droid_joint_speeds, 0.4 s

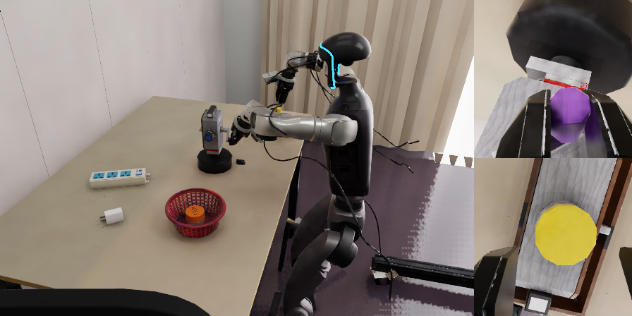R joints -81 -85 67 19 38 65 66, 297 -310 140, 23 12 -97, 45 -89 0, 53. L joints -100 42 -89 1 21 0 -52, 364 18 113, 52 -18 -83, -16 94 -31, 17. Camera -97 1120 756, 32 -80 -51, -93 -37 0

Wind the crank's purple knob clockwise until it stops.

[0.00, 0.00, 0.00, 0.00, 0.00, 0.00, 0.00, 0.34, -0.04, 0.09, 0.03, -0.05, -0.03, -0.06, -0.02, 1.00]
